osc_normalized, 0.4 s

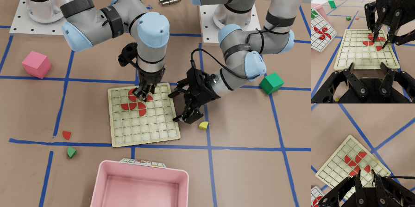R 384 35 36, -1 0 -100, -79 61 0, 40. L 421 116 10, 9 -70 -71, -99 -14 0, 89. Camera 866 10 817, -50 6 -87, 0 100 7

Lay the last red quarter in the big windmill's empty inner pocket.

[0.002, -0.001, 0.016, 0.000, 0.000, 0.000, 0.12, 0.000, 0.000, 0.000, 0.000, 0.000, 0.000, -1.00]
